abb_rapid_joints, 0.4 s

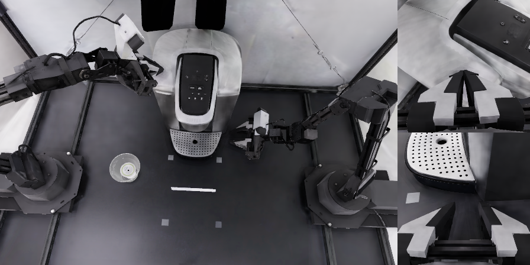R joints -49 23 57 -46 -57 8, 192 -133 22, 10 90 -43, 99 -12 -1, 30. L joints 33 -18 22 1 30 -1, 238 104 317, 46 -68 -56, -83 -56 0, 0. Camera -209 -9 878, 44 0 -90, 4 -100 2
T_ROB_R: MoveAbsJ [-48.8,23.4,56.5,-45.5,-57.3,8.1], vmax, fine, tool0;
T_ROB_R: g_MoveTo 30.2;
T_ROB_L: MoveAbsJ [32.8,-17.7,22.0,1.2,29.7,-1.2], vmax, fine, tool0;
T_ROB_L: g_MoveTo 0.0;

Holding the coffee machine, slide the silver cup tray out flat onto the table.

T_ROB_R: MoveAbsJ [-48.2,23.2,56.2,-46.1,-57.0,8.1], vmax, fine, tool0;
T_ROB_R: g_MoveTo 30.0;
T_ROB_L: MoveAbsJ [32.8,-17.1,22.0,0.9,30.1,-0.7], vmax, fine, tool0;
